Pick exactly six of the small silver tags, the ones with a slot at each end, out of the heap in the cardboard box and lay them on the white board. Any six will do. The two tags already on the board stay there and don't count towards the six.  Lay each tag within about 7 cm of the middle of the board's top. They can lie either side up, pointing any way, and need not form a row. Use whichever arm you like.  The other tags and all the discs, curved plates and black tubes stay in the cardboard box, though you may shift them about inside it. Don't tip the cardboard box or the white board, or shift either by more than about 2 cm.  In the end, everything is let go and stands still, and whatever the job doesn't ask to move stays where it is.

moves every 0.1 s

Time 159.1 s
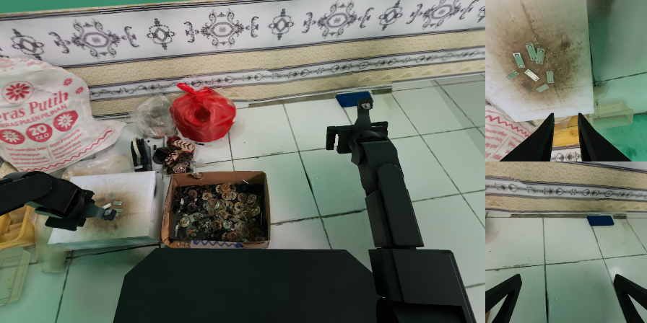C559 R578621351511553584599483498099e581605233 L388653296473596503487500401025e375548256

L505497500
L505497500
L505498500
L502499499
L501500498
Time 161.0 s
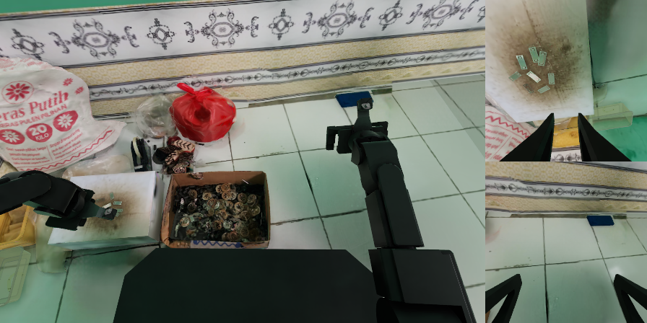C559 R578621351511553584599483498099e581605233 L389652296475597504487500401025e375547255

done
